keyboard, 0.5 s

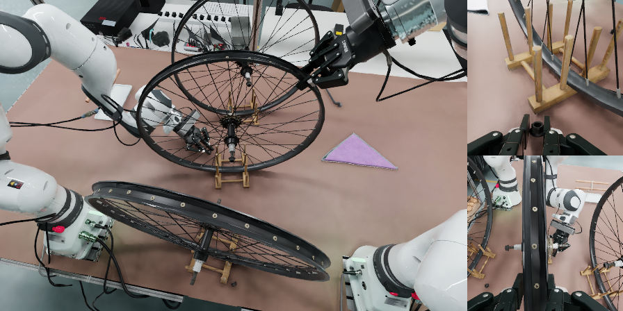R 159 348 398, -65 75 7, 2 -8 100, 30. L -107 813 481, 68 63 -39, -50 1 -86, 19. Camera 839, 0 87 49, 100 0 0

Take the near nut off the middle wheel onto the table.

R> d1 z48 L> z25
